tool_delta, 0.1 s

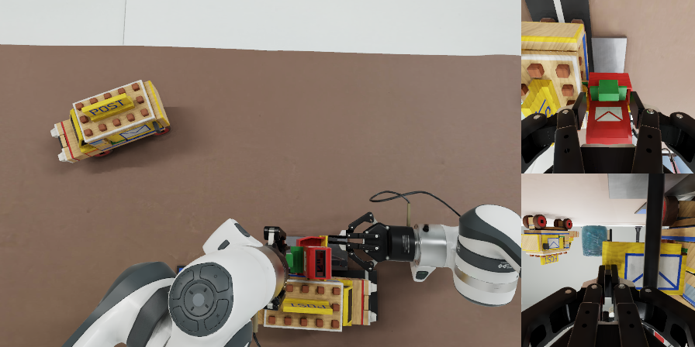R 182 762 -31, -97 25 5, -5 1 -100, 9. L 62 677 -71, 33 94 0, 3 -1 100, 52. Camera 878, 2 99 15, 100 -2 0

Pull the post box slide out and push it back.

R500500500500500500491 L499502502500500500499
